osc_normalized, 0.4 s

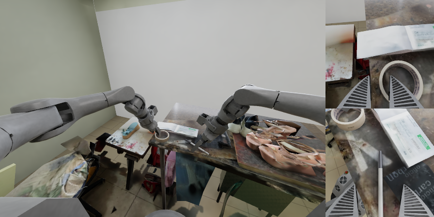R 315 -190 22, 27 26 -93, 68 -74 0, 99. L 431 70 28, 44 -24 -86, -48 -88 0, 42. Base. Camera -225 23 551, 89 0 -46, 0 -100 0

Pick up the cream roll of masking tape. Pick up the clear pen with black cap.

[-0.007, 0.003, -0.032, -0.002, 0.004, -0.002, -0.66, 0.011, -0.005, -0.024, 0.000, 0.000, 0.000, 0.28, 0.000, 0.000, 0.000]
